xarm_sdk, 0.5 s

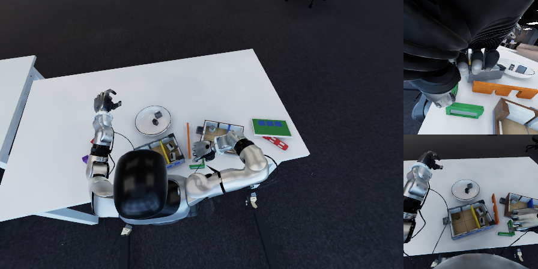R 170 -164 70, 2 0 -100, -6 -100 0, 30, tips -12 -75 134, -13 -118 132, 0 -81 80, 14 -82 76, 29 -85 72. L 468 175 180, 64 -48 -60, 77 43 48, 34, tips -8 70 135, -10 116 133, 0 80 79, 14 84 74, 31 84 74. Camera -142 -125 831, 50 -6 -87, -14 -99 0
right.set_servo_cartesian([170.2, -163.7, 70.1, 179.9, -1.3, -3.4])
right.set_gripper_position(280)
right.move_thumb(-12.5, -74.9, 134.1)
right.move_index(-12.6, -118.3, 131.9)
right.move_middle(-0.1, -80.7, 80.0)
right.move_ring(14.2, -82.4, 76.0)
right.move_little(29.1, -84.6, 72.3)
left.set_servo_cartesian([468.1, 174.9, 180.0, 141.5, 40.1, 92.1])
left.set_gripper_position(324)
left.move_thumb(-7.5, 69.5, 134.8)
left.move_index(-10.4, 115.8, 132.5)
left.move_middle(-0.5, 80.1, 79.5)
left.move_ring(14.3, 83.6, 74.1)
left.move_little(30.7, 84.0, 74.4)

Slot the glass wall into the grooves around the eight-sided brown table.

right.set_servo_cartesian([166.2, -173.5, 66.2, 180.0, 0.2, -2.9])
right.set_gripper_position(259)
right.move_index(-12.6, -118.4, 131.9)
right.move_middle(-0.1, -80.6, 80.1)
left.set_servo_cartesian([468.0, 174.8, 179.8, 141.5, 40.0, 92.1])
left.set_gripper_position(359)
left.move_thumb(-7.5, 69.6, 134.8)
left.move_index(-10.4, 115.7, 132.5)
left.move_middle(-0.5, 80.2, 79.4)
left.move_ring(14.3, 83.7, 74.1)
